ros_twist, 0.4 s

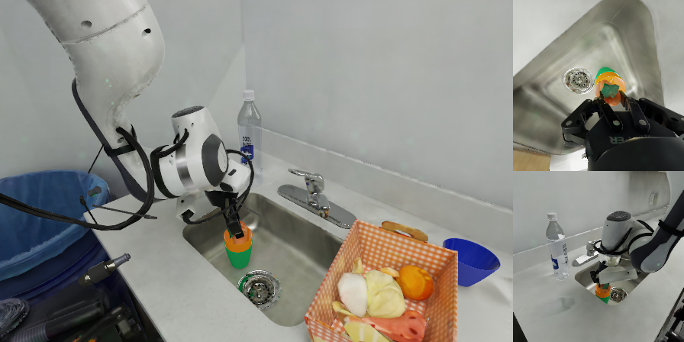R 531 99 130, 22 -8 -97, 52 85 5, 40. Camera 193 -345 614, 60 64 -49, 72 -69 -3

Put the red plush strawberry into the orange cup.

twist: {linear: {x: 0.001, y: 0.001, z: -0.025}, angular: {x: 0.00, y: 0.00, z: 0.00}}
gripper: {position: 0.000}
